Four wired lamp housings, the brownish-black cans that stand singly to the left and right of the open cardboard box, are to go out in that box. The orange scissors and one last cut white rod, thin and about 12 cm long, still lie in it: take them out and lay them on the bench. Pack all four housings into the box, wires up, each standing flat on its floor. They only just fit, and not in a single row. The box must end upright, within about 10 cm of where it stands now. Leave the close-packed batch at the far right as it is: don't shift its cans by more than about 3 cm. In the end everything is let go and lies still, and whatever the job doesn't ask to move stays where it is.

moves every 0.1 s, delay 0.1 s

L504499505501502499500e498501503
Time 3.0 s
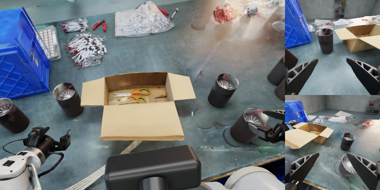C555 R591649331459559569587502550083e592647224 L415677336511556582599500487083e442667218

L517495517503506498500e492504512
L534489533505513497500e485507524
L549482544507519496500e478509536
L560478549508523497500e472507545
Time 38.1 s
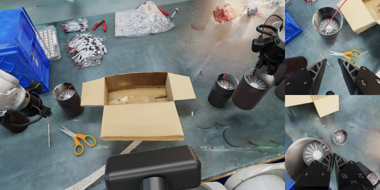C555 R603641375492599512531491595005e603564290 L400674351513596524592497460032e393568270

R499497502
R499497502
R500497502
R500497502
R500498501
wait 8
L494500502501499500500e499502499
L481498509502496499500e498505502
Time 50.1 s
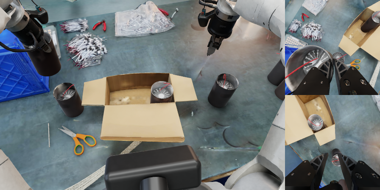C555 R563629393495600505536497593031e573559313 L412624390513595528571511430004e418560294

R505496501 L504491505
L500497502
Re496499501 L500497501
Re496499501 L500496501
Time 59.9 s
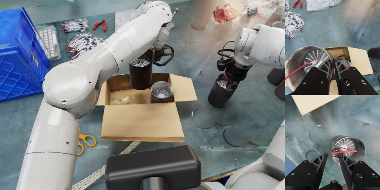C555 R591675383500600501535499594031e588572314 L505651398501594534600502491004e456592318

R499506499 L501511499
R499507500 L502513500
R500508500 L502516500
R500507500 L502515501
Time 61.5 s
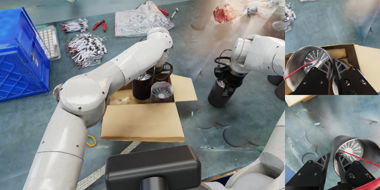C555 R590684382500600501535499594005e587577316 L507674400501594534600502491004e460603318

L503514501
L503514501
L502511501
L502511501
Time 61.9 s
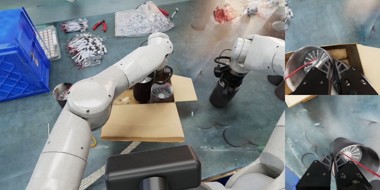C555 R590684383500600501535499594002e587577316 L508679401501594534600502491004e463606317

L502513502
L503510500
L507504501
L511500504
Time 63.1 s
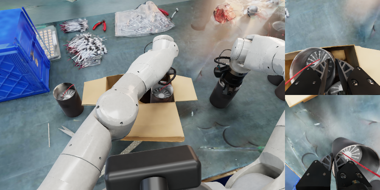C555 R590684382500600501535499594002e587577316 L512682403500594534599503490017e477610313

L502501498e505501498
R500489500 L501494499e505498498
R500478500 L502487499e499493501
R501458506 L500477501500500500515e495488503
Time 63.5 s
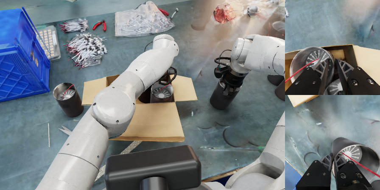C555 R590681380500600498535502594002e587574315 L512679403501594534599503490017e475608314

R501445507 L502472499499500500515e495486503
R500440508 L502469499500500500508
R500441507 L503468499e494484502
R501440507 L502468499
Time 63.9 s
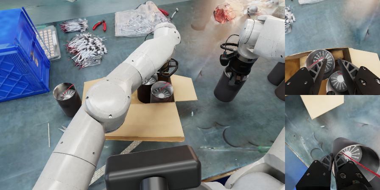C555 R590660380499600498535502594002e587566310 L512667403500594534600503491032e474602315

R502439508 L503469499
R502438508503500499498 L501469500
R502438507503500499498 L502468500
R502449507503500499498 L502474499
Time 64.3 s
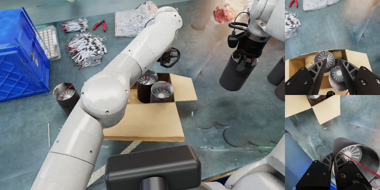C555 R590638380499600497535503594002e584559306 L512653403500594534600503491032e474596314

R502460507503500499498 L502481499
R502479505 L502491499
R502490506503500499498 L501498500
R502496504
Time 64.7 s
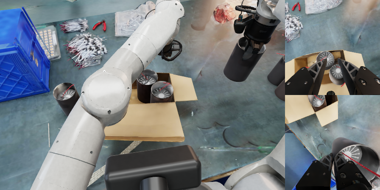C555 R590629381500600499535501593002e582556305 L512648403500594534600503491032e475593314

R501496504
R501496504
R501496504
R501496504
R501496504
R501496503
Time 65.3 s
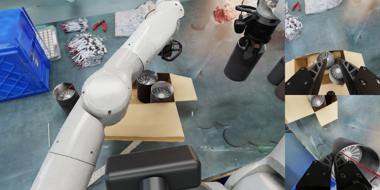C555 R590628381500600499536501593002e582556305 L512648403500594534600503491032e475593314

R500497502
R500499501
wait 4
L499499501501500500500e499500500
L496497505502500500500e497498501
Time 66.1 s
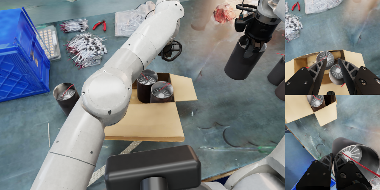C555 R590628382500600500535500593002e582556304 L513649403501594534600503491032e475593314

L491492512504500501500e496497501
L486489517506501502500e493495501
L483487520508502502500e485491503
L476484524510502503500e479489504
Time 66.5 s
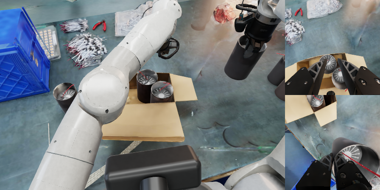C555 R590628382500600500535500594002e582556304 L508645409500591541599505489032e471591315

L473483525510503504500e479489503
L472484525510504505500e479488502
L467485525510505505500e476486501
L462487523509506506500e471484501
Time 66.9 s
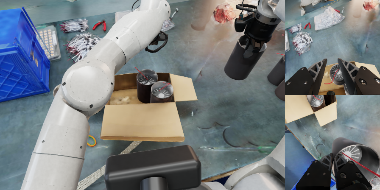C555 R590628382500600500535500594002e582556304 L496639419498584554598512484032e461586316

L457490519508507507500e469484499
L457495514506509507500e468483497
L452500508503510507500e468483495
L450506501500510507500e468483493
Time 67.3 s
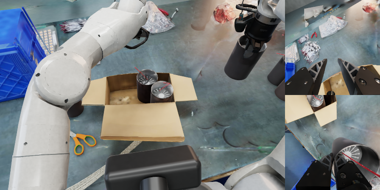C555 R590628382500600500535500594002e582556304 L478637426498579561594523473032e449580314

L446511494498509507500e468484491
L445517486495510506500e468485489
L445522478492510505500e468486488
L445526470490509504500e470487486
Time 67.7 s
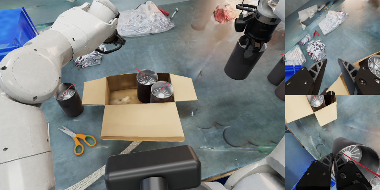C555 R590628382500600500535500594002e582556304 L455644420500583556586528458032e435574310

L447529462488508503500e471488485
L450529456487507501500e472490484
L455529452486506500500e475491484
L460527449485506499500e478493485
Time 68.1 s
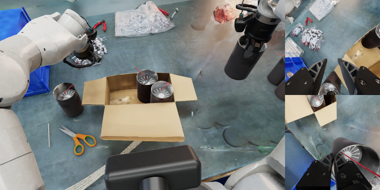C555 R590628382500600500535500594002e582556304 L435656402504592539581520444032e424570304

L466525449486505498500e480494486
L471521452488504497500e482495486
L478517456489503497500e485496488
L484513464490502498500e488498491
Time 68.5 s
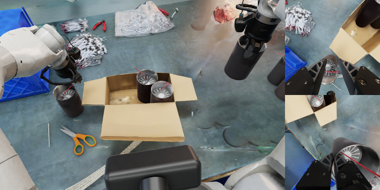C555 R590628382500600500535500594002e582556304 L423666382509598520577506437032e417567299

L489509474493502498500e492499493
L494504485497501499500e495499496
L497500495e498499497
hold
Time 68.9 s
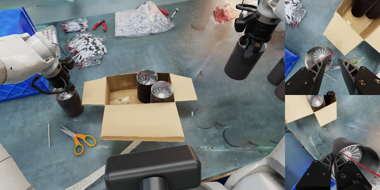C555 R590628382500600500535500594002e582556304 L420669374511598513576500435032e414567297

hold
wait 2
R489497505501495500498e495499503
R456492517502481498498e480497510
R411489528503465496498e460495518
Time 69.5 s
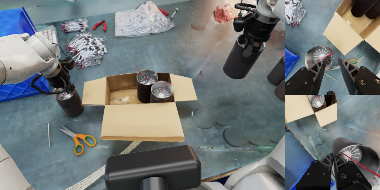C555 R584626385502600502524498597002e577555306 L420668374511598513576500435032e414567297

R369493526502451496498e443496523
R344504510500444497498e434501523
R335518488497442499498e432507519
R348526467495447501498e437511514
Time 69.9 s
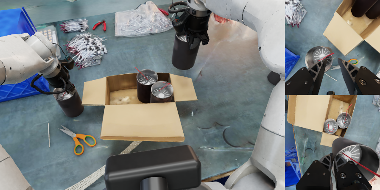C555 R524626389503600505449497586002e556555313 L420668374511598513576500435032e414567297

R379526458494457502498e450512508
R426519466495473501498e469509504
R472509486498490500498e488505502
R496502499
